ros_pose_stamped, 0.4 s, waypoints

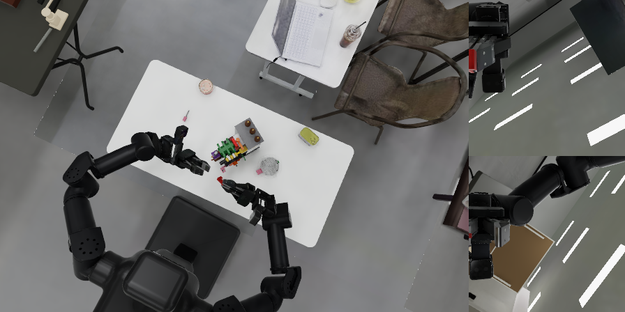R 398 -45 317, 2 98 20, 82 -13 56, 4. L 410 57 323, -6 -96 28, -54 27 80, 37. Camera 423 -72 1383, 9 4 -100, 45 -89 0
right_pose: {position: {x: 0.3980, y: -0.0449, z: 0.3171}, orientation: {x: -0.296, y: -0.558, z: -0.691, w: 0.352}}
right_gripper: {position: 0.0039}
left_pose: {position: {x: 0.4101, y: 0.0565, z: 0.3231}, orientation: {x: 0.567, y: -0.192, z: 0.208, w: 0.774}}
left_gripper: {position: 0.0367}

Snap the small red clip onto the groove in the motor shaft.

right_pose: {position: {x: 0.3943, y: -0.0320, z: 0.3258}, orientation: {x: -0.270, y: -0.547, z: -0.707, w: 0.358}}
right_gripper: {position: 0.0000}
left_pose: {position: {x: 0.4105, y: 0.0561, z: 0.3236}, orientation: {x: 0.567, y: -0.193, z: 0.207, w: 0.774}}
left_gripper: {position: 0.0361}
